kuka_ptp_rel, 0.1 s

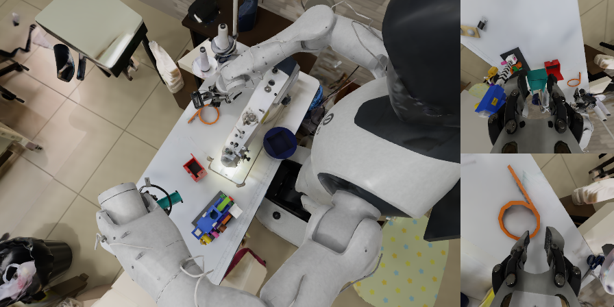R joints -4 -72 -23 -63 -11 5 38, 567 -64 67, 41 21 -88, 75 -63 20, 31. L joints -56 -37 66 -87 -80 57 -36, 442 422 293, 7 1 -100, 85 -52 6, 36. Camera 237 308 1017, 12 -21 -97, -87 -50 0

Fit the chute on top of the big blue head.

R: GRIP(32.1)
L: PTP_REL {A1 -10.62, A2 -0.06, A3 8.17, A4 -4.97, A5 -0.73, A6 0.11, A7 0.12}
L: GRIP(0.0)
